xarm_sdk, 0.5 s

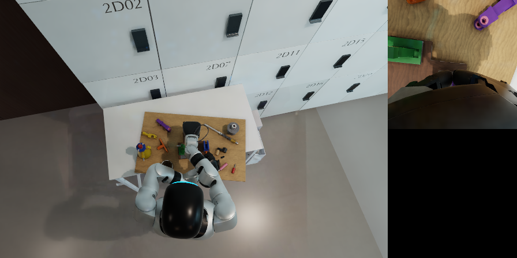R 398 34 51, 2 25 -97, 95 29 10, 0, tips -25 84 130, -23 89 123, -55 42 57. L 271 -81 30, 51 10 -85, 19 -98 -1, 13, tips 24 71 127, 29 93 125, 56 43 50. Camera -14 -21 1181, 36 2 -93, 8 -100 1
right.set_servo_cartesian([397.5, 33.6, 51.3, 174.1, -13.6, 108.4])
right.set_gripper_position(0)
right.move_thumb(-24.6, 83.8, 130.3)
right.move_index(-23.3, 89.0, 123.1)
right.move_middle(-55.4, 41.8, 56.7)
left.set_servo_cartesian([271.1, -80.8, 30.3, -179.6, -31.5, 10.5])
left.set_gripper_position(112)
left.move_thumb(23.8, 71.4, 126.5)
left.move_index(29.1, 93.1, 124.9)
left.move_middle(56.3, 42.6, 50.0)

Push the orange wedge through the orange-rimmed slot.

right.set_servo_cartesian([387.1, 27.3, 34.3, 177.4, -14.7, 106.6])
right.move_thumb(-24.5, 83.9, 130.3)
right.move_index(-23.3, 89.0, 123.2)
left.set_servo_cartesian([285.0, -79.0, 30.8, -179.6, -31.6, 10.5])
left.set_gripper_position(0)
left.move_index(29.2, 93.5, 125.0)
